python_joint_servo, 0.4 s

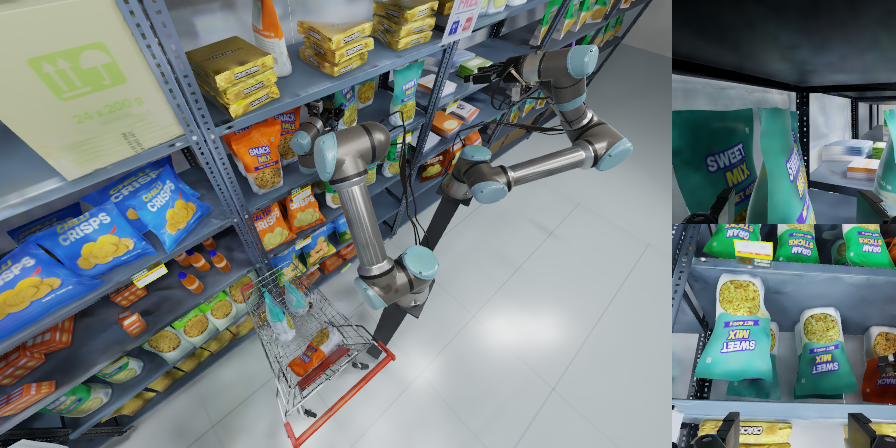R joints 129 -159 123 -103 -138 31, 131 -283 393, 87 -25 -42, 28 96 -1, 79. L joints 59 -48 88 -221 -140 180, 614 -141 216, 16 -99 1, -99 -16 -2, 88. Camera 5 788 844, 32 -50 -81, -84 -54 0
right.servo_j([2.250, -2.783, 2.140, -1.805, -2.408, 0.545])
right.gripper.move(0.079)
left.servo_j([1.038, -0.839, 1.532, -3.855, -2.445, 3.150])
left.gripper.move(0.088)

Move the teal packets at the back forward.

right.gripper.move(0.080)
left.servo_j([1.019, -0.818, 1.485, -3.819, -2.381, 3.176])
